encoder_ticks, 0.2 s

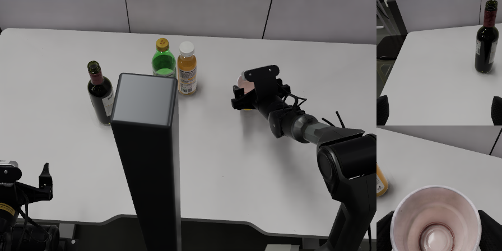R joints 22 106 -51 3 -16 -4, 440 -138 126, 77 31 -56, 37 -93 0, 73. L joints -1 1 -28 9 60 0, 114 335 265, 86 14 -49, 8 -99 -15, 99. Camera -232 -30 1122, 48 4 -88, 8 -100 0
2295,3258,1472,2078,1871,2000,73,2035,2059,1724,2153,2736,2044,99

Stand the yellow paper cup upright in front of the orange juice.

2347,3240,1494,2084,1872,1997,72,2035,2059,1724,2153,2736,2044,99
